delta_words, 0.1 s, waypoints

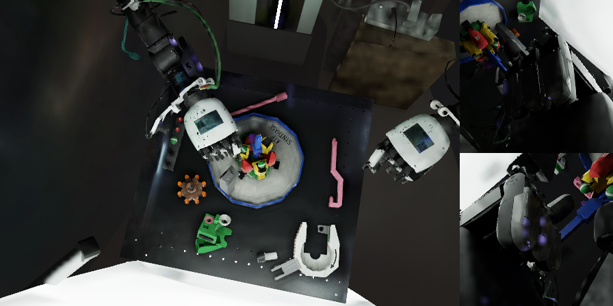R 6 1050 293, 56 82 -13, -31 35 88, 22, tips 20 96 72, 20 49 76, 16 74 8, 35 72 0, 52 73 -14. L 322 978 246, -39 89 23, -77 -17 -62, 65, tips 32 -114 71, 29 -24 74, 20 -72 11, 36 -69 -3, 50 -67 -14. Camera 1182, 0 97 25, 100 0 0

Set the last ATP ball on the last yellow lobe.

R left 40 up 20 tipnear 11 ccw 11 tipleft 11 open 7t500499500i500501500r500500500 L right 0 tipaway 0 open 4t500500500i500499500
